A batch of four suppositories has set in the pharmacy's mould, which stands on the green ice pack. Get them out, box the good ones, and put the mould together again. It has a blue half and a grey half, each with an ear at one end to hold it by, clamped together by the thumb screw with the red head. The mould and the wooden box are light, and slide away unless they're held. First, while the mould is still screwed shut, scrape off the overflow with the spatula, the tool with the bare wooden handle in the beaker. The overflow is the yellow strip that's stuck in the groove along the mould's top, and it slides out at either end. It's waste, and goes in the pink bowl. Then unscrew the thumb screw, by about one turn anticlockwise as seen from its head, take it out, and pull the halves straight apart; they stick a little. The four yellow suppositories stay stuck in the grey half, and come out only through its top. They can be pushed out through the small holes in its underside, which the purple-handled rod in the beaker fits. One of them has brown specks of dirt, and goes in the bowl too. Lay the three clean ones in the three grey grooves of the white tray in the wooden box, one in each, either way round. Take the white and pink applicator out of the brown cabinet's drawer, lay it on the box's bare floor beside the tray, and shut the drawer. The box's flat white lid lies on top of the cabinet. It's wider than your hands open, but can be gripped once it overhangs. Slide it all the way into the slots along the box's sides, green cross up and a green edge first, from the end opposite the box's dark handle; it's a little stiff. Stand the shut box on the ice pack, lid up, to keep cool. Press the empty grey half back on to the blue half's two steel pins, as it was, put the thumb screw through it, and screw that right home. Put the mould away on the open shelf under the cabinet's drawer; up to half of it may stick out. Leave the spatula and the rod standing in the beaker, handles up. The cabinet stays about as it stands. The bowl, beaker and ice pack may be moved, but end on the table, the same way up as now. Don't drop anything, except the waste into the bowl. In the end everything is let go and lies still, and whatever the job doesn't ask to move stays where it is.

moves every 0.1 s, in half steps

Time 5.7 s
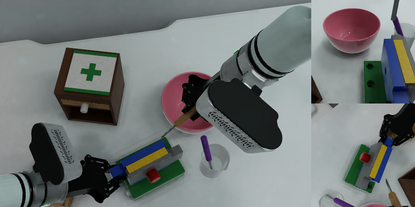C564 R517641317464593508420464548011e597560293 L486679302561573531547498412019e406580256

R446460547531410507490 L500436577496498514490
R447460545535408507490 L526450597496500516490
R454466538537410508490 L540454607497502518490
R459470532540410506490 L541458601499506520490
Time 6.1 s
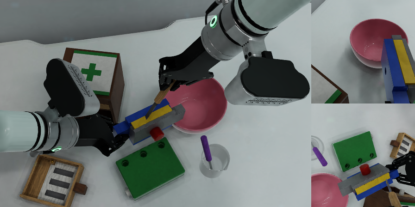C564 R508634325455589505413458474011e591562296 L489670321552580528550498414019e417564272

R466500525523444506490 L528476559502508512490
R468528522507480507490 L515488522
R482526509501494504490 L503502494
R495510503
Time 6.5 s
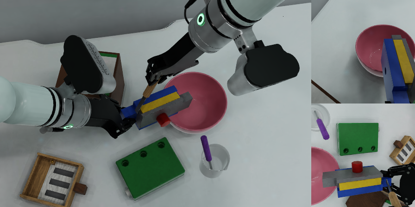C564 R503637329452588503421458456011e587566297 L492667325550582528548500412019e423562276

hold
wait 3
R502504500
R504508501
R514510504
